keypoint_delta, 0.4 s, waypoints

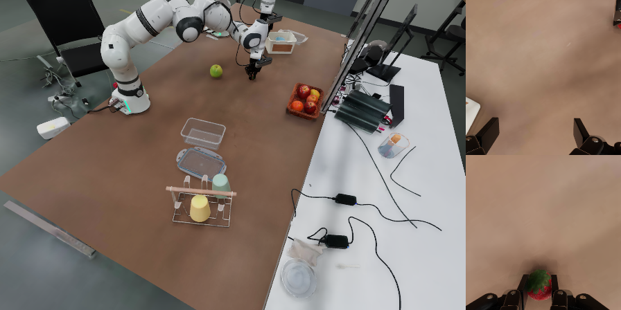R 201 842 1287, 0 100 1, -82 1 -57, 30. L 256 691 1529, -1 100 -1, -80 -1 -60, 88. Camera 863, 6 81 59, 100 -8 0

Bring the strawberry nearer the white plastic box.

R501500499475500482523500516 L503500500502502502502499501
